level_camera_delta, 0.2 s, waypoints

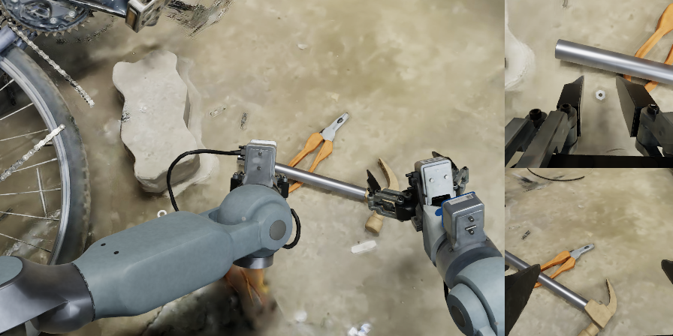R 221 962 359, -19 58 79, 96 -4 27, 101. L 16 1120 394, 4 86 52, 100 0 -7, 28. Camera 1188, 0 94 34, 100 0 0

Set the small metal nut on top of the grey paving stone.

L501517491498498500500
